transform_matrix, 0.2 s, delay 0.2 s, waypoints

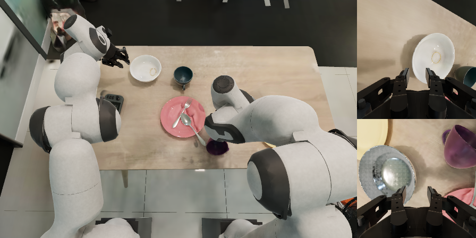R 510 -200 123, 12 -22 -97, -52 82 -25, 42. L 764 278 129, 10 -41 -91, 24 -88 42, 32. Camera 80 24 1094, 38 -1 -92, 1 -100 2
right matrix: -0.848 -0.516 0.119 0.510 -0.529 0.819 -0.221 -0.200 0.017 -0.250 -0.968 0.123; gripper: 0.042
left matrix: 0.966 0.237 0.105 0.764 0.259 -0.876 -0.406 0.278 -0.004 0.419 -0.908 0.129; gripper: 0.032

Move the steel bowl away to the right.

right matrix: -0.868 -0.480 0.128 0.506 -0.496 0.838 -0.227 -0.209 0.001 -0.260 -0.966 0.124
left matrix: 0.964 0.240 0.110 0.767 0.264 -0.872 -0.413 0.278 -0.003 0.427 -0.904 0.131
